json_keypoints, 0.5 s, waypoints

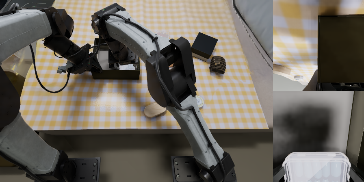R 400 34 35, 6 -18 -98, 5 -98 18, 69. L 347 138 84, -4 -53 -84, 100 2 -6, 2. Camera 48 0 551, 41 -1 -91, -2 -100 0
{"right": {"points": [392.5, 56.2, 153.0, 397.6, 78.0, 27.0, 401.6, -9.1, 43.4]}, "left": {"points": [352.2, 202.4, 185.6, 358.2, 138.6, 83.6, 336.3, 138.1, 84.9]}}

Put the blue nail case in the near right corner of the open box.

{"right": {"points": [393.4, 55.3, 155.1, 398.4, 82.4, 27.8, 403.0, -17.1, 47.2]}, "left": {"points": [352.2, 202.4, 185.6, 357.2, 138.6, 83.6, 337.3, 138.1, 84.9]}}
